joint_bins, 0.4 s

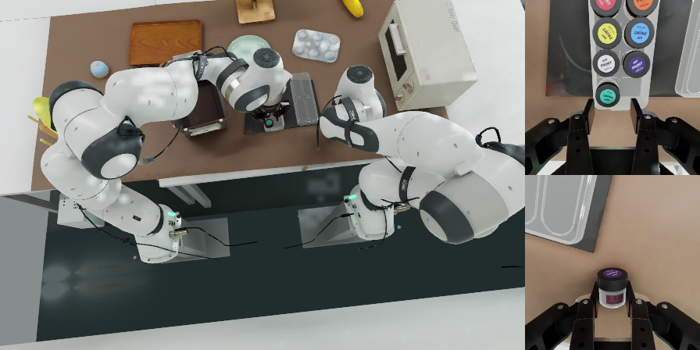R joints 6 -37 23 -175 18 139 -7, 259 -302 25, 1 0 -100, 33 -95 0, 32. L joints -37 7 -25 -124 3 133 -63, 298 -62 72, -1 -4 -100, 5 -100 4, 45. Camera -209 7 1086, 28 -2 -96, -10 -99 -1

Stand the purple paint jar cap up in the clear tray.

129 111 119 138 130 102 108 0 136 83 136 104 67 140 183 167
